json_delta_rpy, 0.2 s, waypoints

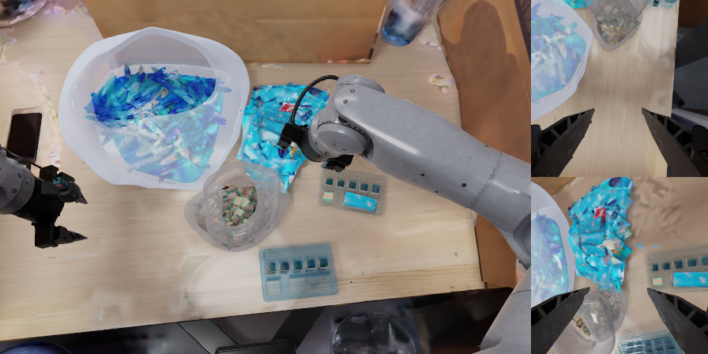R 451 -150 139, 23 14 -96, -43 -87 -23, 82. L 349 293 163, 2 -23 -97, -100 -9 1, 70. Camera 94 -31 848, 41 -4 -91, -10 -99 0

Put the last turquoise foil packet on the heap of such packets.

{"right": {"position": {"x": -4.1, "y": -11.7, "z": 0.1}, "rotation": {"roll": -0.8, "pitch": 0.5, "yaw": 0.9}, "grip": 1.00}, "left": {"position": {"x": 0.1, "y": -0.1, "z": 0.1}, "rotation": {"roll": 0.0, "pitch": -0.1, "yaw": -0.1}, "grip": 0.85}}
